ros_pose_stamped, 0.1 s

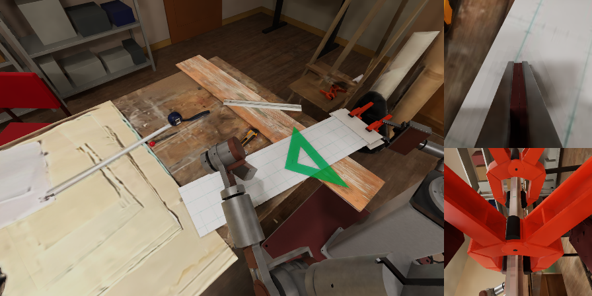R 257 -401 10, 95 31 4, 2 9 -100, 70. L 516 231 28, 12 -63 -77, -98 -18 0, 0. Camera 222 595 725, 46 -39 -79, -64 -76 0
right_pose: {position: {x: 0.2567, y: -0.4012, z: 0.0105}, orientation: {x: -0.542, y: 0.430, z: -0.401, w: 0.600}}
right_gripper: {position: 0.0705}
left_pose: {position: {x: 0.5155, y: 0.2313, z: 0.0283}, orientation: {x: 0.722, y: -0.601, z: 0.263, w: 0.220}}
left_gripper: {position: 0.0000}

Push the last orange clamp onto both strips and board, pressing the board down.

right_pose: {position: {x: 0.2575, y: -0.3986, z: 0.0114}, orientation: {x: -0.542, y: 0.430, z: -0.401, w: 0.600}}
right_gripper: {position: 0.0840}
left_pose: {position: {x: 0.5154, y: 0.2313, z: 0.0284}, orientation: {x: 0.722, y: -0.602, z: 0.263, w: 0.220}}
